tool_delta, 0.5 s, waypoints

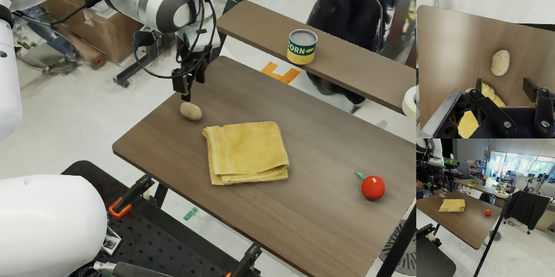R -35 842 948, -2 100 -1, 44 1 90, 69. Camera 943, 0 73 68, 100 0 0

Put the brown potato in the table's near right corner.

R515511506500499502499
